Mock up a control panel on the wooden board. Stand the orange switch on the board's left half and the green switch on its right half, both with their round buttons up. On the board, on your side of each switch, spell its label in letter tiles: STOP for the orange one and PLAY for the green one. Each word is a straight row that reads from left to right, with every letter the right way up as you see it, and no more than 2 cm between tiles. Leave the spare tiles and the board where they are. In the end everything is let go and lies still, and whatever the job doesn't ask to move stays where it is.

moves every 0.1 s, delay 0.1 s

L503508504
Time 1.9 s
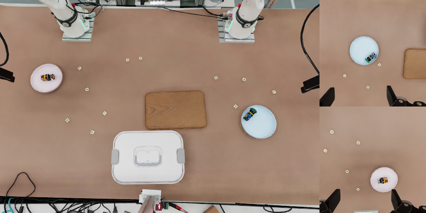C572 R350666332497599514400496506089e359599441 L631659315496600504400496494089e626599431

L506516507
L510528513
L513535517
L515539522498500500494
L515538527498500499494
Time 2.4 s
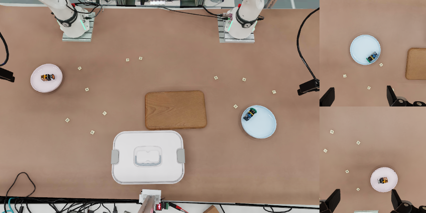C572 R350666332497599514400496506089e359599441 L634668316496600505400496493089e626599432

L515537529498499499490
L514536530497499499495
L514536529497499499491
L514536529497500499495
L514536529497500500491
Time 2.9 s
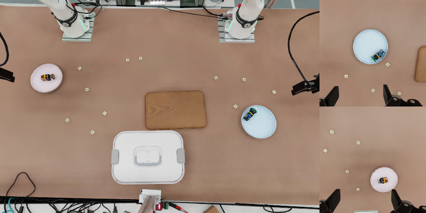C572 R350666332497599514400496506089e359599441 L639684323497600505400497491076e626597437

L514536528497500500495
L514535527497499499492
L514535526497499499495
L513535526497499499491
L514535526497500499495
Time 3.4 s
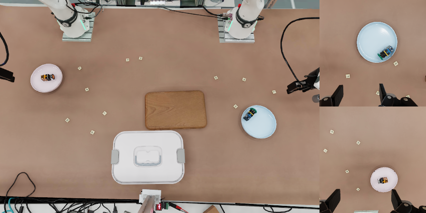C572 R350666332497599514400496506089e359599441 L645701331497600504401498489065e626596441

L515535526497500499491
L515534525
L515534525498500499491
L515534524498499499495
L515535523498499499492
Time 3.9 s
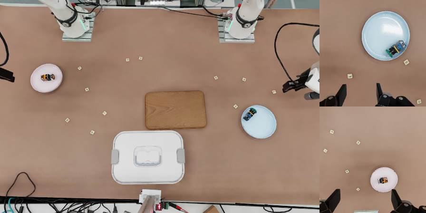C572 R350666332497599514400496506089e359599441 L650716339497600503401498487053e627596441

L515537521
L515539520498500499491
L515541518498500499495
L515543517498500498491
L515544516499500498495
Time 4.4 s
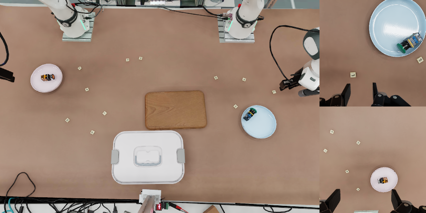C572 R350666332497599514400496506089e359599441 L655730347498600502401498485042e629597440

L515544515499500499492
L515544514499500499500
L512531510
L510529508
L508525506499500499500
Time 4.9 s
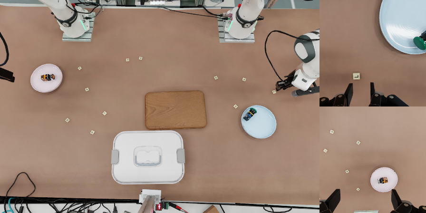C572 R350666332497599514400496506089e359599441 L659746352499600501401499483034e632599433

L508524505
L507520504
L506518504
L506516503
L505514502
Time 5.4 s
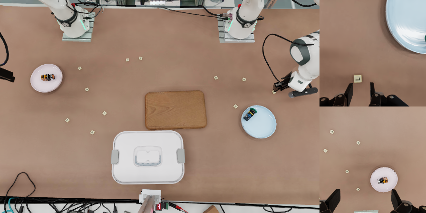C572 R350666332497599514400496506089e359599441 L660754354499600501402499483034e634602427

L505512502498500499500
L504510502
L504509502
L503509502
L503510501
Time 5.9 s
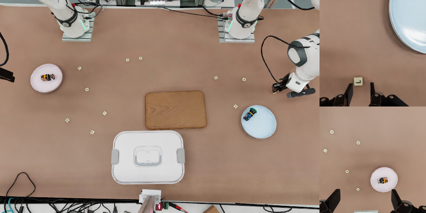C572 R350666332497599514400496506089e359599441 L661758354500600501402500482034e635603424

L503508501
L503506501
L503503501
L503501500
L503500500
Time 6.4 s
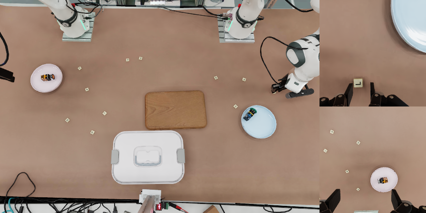C572 R350666332497599514400496506089e359599441 L661760355500600500402500482034e636604423

hold
hold
hold
hold
hold
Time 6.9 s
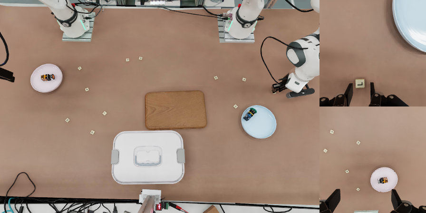C572 R350666332497599514400496506089e359599441 L662760355500600500402500483034e636604423

hold
L501498501
L503497502
L504498503
L506500503
L505500503
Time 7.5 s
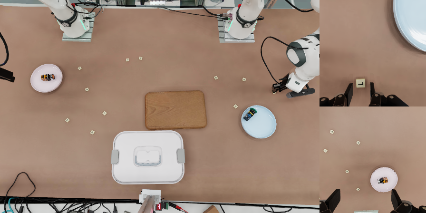C572 R350666332497599514400496506089e359599441 L663760355500600500402500483034e636604423

L503500502
hold
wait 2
R502507506 L500503501
R504514512 L501507501
R507525521500502500500 L501511501500500500495
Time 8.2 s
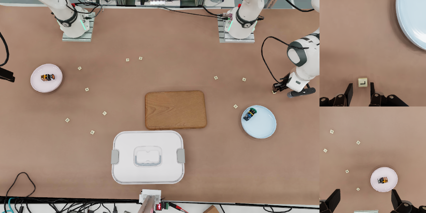C572 R350666332497599514400496506089e359599441 L664760356500600500402500483034e637604423

R510532528499504500500 L501513501501500500495
R512534534498505500500 L500514500501500500495
R514534539498507500490 L500513499
R514534542497509499490 L501511497
R513533541497510499491 L501510497
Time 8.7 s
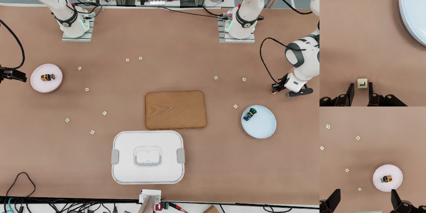C572 R353679339498599516401497511084e359597447 L663764357500600500402500483029e637606420

R513533541497511499500 L501507496
R514533540497511499500 L501506495
R515533539497511499500 L501505495
R516533538497512499487 L501503495
R516534538497512499487 L501503495
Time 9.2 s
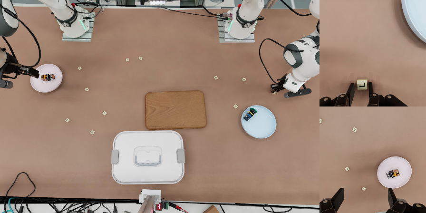C572 R356693351500599515403496523079e358596457 L663766357500600500402500483029e638607419

R516532537497512499489 L501502494
R516532537497512498500 L501502494
R516532538497512498500 L501502495
R516532537497512498500 L500502496
R516532537497512499488 L500501498500500500471
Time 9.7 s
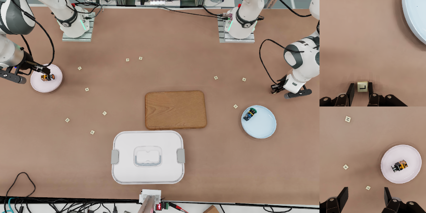C572 R360707362501599515406496535067e358595464 L664766356500600500402500483029e638607418

R516532536497513499488 L499500499500500500471
R515531535497512499488 L499498500500500500473
R514531535497512499495 L499497501500500500483
R514530535497512499495 L498497501500500500483
R514531535497513499492 L495487501500501500483
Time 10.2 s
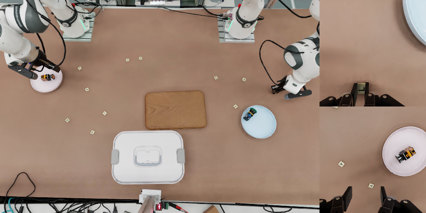C572 R364721374503599514412496547052e358595469 L664767356500600500402500483017e638607418

R514532535497513499500 L491477500
R513531533497513499500 L487468501500502500490
R512532532497513499492 L475463502501505500490
R512533532497513500492 L465461503501507500490
R511533530497512500492 L458463505501509500490
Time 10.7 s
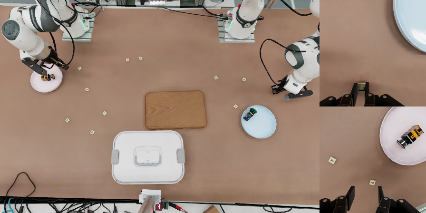C572 R368735385505599513419496559042e359595470 L661762353500600500401500485017e636606420

R511534529498512500500 L453471509500511499490
R511536527498512500500 L452478511501512499490
R511539525499512501500 L451484513501513499490
R511543523499512501500 L452488513501514498490
R510541518500511501500 L454489512501515498490
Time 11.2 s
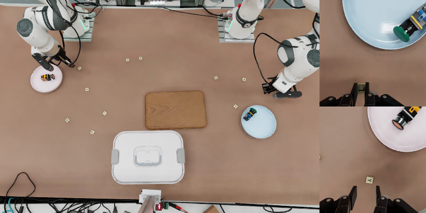C572 R371747394505599510428497569038e360595467 L644756351498600499400498500017e630602426

R508537514501510501500 L455490511501515498490
R506530508501508501500 L455490510500515498490
R505524504500506500500 L456490510500515498490
R504516502500504500500 L457490510500515497490
R504509501 L458490509500516497490
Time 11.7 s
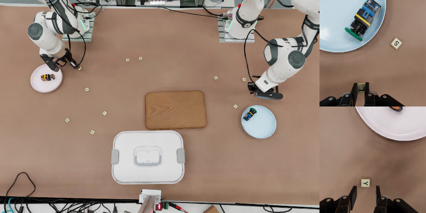C572 R372759399505599510435496576038e362596454 L625756351498600500402498518017e626601426

R504503499 L458490509500515497490
R504500497 L458490508500515497490
R504499497 L458490507500515497490
R503499497 L459490505500515497490
R502500499 L459490504500515497490
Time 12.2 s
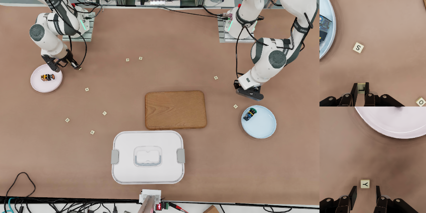C572 R373761399505599510436496576038e363596451 L607755352498600500407498537017e621601426

L459491502500514497490
L459493502500514497490
L459495501500514497490
L458497501500514498490
L457499500501514498490
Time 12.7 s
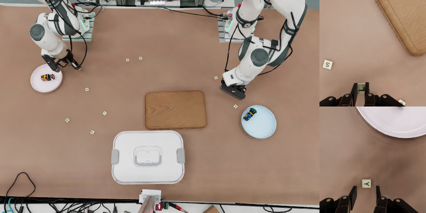C572 R373760399506599510436496577038e363596451 L590753352498600499416499554017e617601426

L456500499501515497490
L456501498501515497490
L457501497501515497490
L457501497501514497490
L457501497501514497490
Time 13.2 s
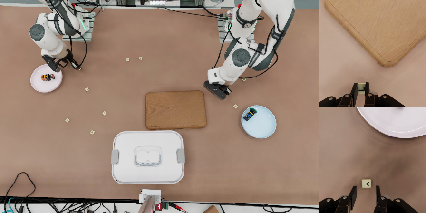C572 R373760399506599510436496577038e363596451 L572753352498600499427499568017e613603423

L458501497500514497490
L457501497500515498490
L457501497500515498490
L458501496500515497490
L458500495500515497490
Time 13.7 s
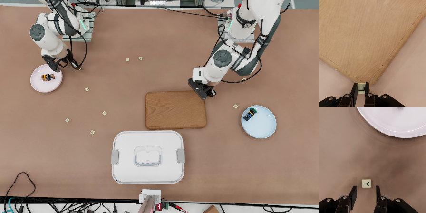C572 R373761399506599510436496577038e363596451 L554753352497600500440499580017e608607419

L457500495500516497490
L458500495500516497490
L457501494500516497490
L456501494500516497490
L457501493500516497490
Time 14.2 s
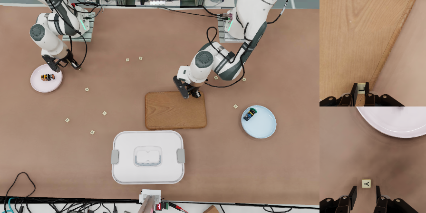C572 R373761399506599510436496577038e363596451 L537753351498600500456499590017e603611414

L456501493499516497490
L456501493499516497490
L457500493499515497490
L457501492499515497490
L457501492499515497490
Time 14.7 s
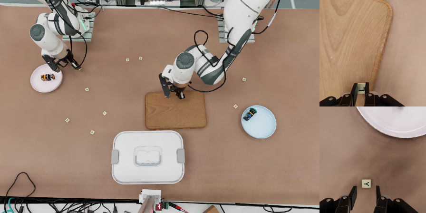C572 R373761399506599510436496577038e363596451 L519754351498600501473498596017e596617409

L470501492499511498490
L473503492498511498490
L477504492498510497490
L478503492498510497490
L483502493498507497490
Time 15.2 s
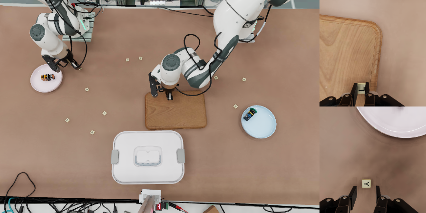C572 R373761399506599510436496576038e363596451 L506755350498600502488498599017e590624405

L485502494498507497490
L489503494498506497490
L491503494498506497490
L492503494498505497490
L494501494498504497490
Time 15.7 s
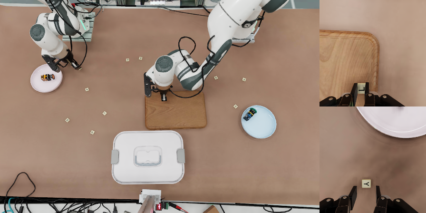C572 R373761399506599510436496576038e363596451 L501757350498600502493498600017e587628404

L496502494498504497490
L497503494498504497490
L498505494498503497490
L499503495498503497490
L501501495498502497490
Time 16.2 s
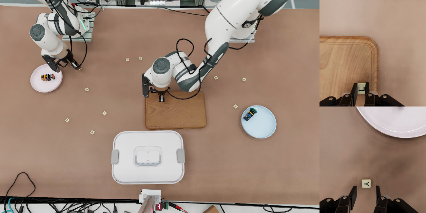C572 R373761399506599510436496576038e363596451 L498760350498600502496498600017e586631402

L502498495498502497490
L502496494497502497490
L503495494497502497490
L503496495497502497490
L502496496
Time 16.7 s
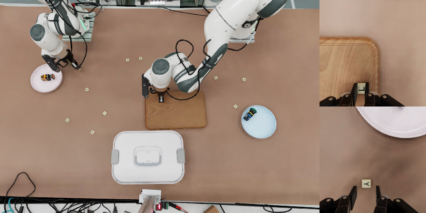C572 R373761399506599510436496577038e363596451 L498760349499600502498498600017e585632402

L501497498
L501498499
hold
hold
hold
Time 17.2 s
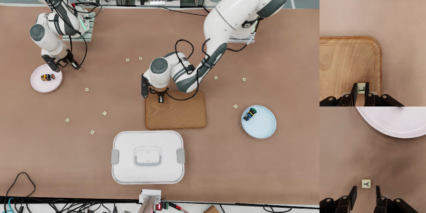C572 R373761399506599510436496577038e363596451 L498760348500600500499500600017e585632402

R501503500 L501502501
R501506499 L501504501
R501509499500501500492 L501506502
R501512500500500501492 L501508502
R501511500501500501493 L500508502
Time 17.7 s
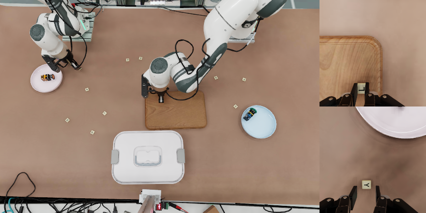C572 R373762399506599509436497577033e363597450 L499760348501600500498500600017e585632402

R502511500 L500508501
R503511499 L500507500
R503510497 L500505499
R504509496 L499504499
R505508495 L499504499
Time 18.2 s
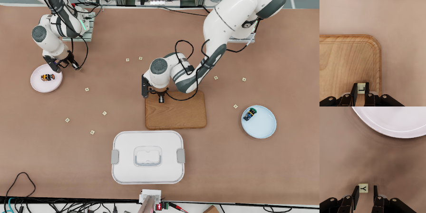C572 R372765400505599510436496577029e364598445 L499761349501600500498500600017e585633402

R505507495 L499503499
R505505494 L499503499
R505503494 L499503498
R505502494 L499502498
R505502495
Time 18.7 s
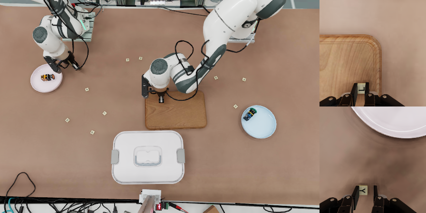C572 R372766400505599510436496577029e365598443 L499762349501600500498500600017e585633402

R505502495
R505502496
R504502497
R502502499
hold
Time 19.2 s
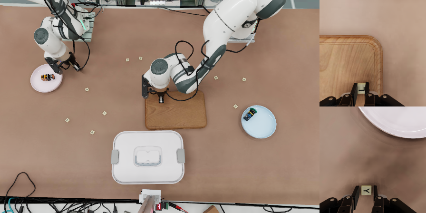C572 R373767399505599510436496576029e365599442 L499762349500600500498500600017e585633402

hold
R499499501
hold
hold
hold
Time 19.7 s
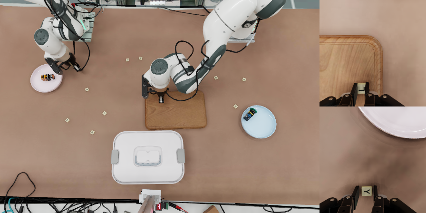C572 R373767398505599510436495577029e366599441 L499762349500600500498500600017e585633402

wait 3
R500498501500500500471 L500500501500500500517
R500498501500500500471 L500500501500500500517
R500497501500500500473 L502491501500499500517
R499496502500500500481 L504482502500499500509
R500487501500500500481 L516476507501492500500
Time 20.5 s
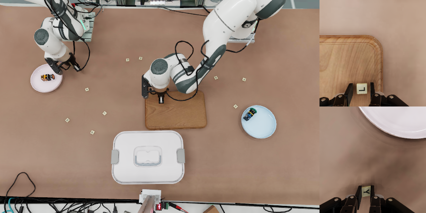C572 R373767398505599510436495577019e366599441 L499762348500600500498500600034e585632402

R501478501500500500481 L527471512501485500500
R510468497499496499490 L540472518501478500500
R518460492498493499490 L548474523501474501500
R528462487497487499490 L553479526502472501500
R535467484496482499490 L555482527502471501500
